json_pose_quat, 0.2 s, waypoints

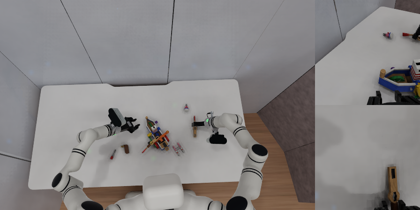R 426 -204 20, 21 37 -91, -2 93 37, 24. L 429 128 85, 37 -60 -71, -85 -53 0, 30. Camera 68 22 1350, 34 -1 -94, -3 -100 0
{"right": {"position": [0.426, -0.204, 0.020], "rotation": [0.104, 0.010, 0.976, 0.189], "gripper": 0.024}, "left": {"position": [0.429, 0.128, 0.085], "rotation": [0.186, 0.806, -0.450, 0.336], "gripper": 0.030}}

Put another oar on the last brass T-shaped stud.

{"right": {"position": [0.428, -0.202, 0.020], "rotation": [0.107, 0.007, 0.976, 0.189], "gripper": 0.000}, "left": {"position": [0.430, 0.129, 0.085], "rotation": [0.186, 0.807, -0.449, 0.335]}}
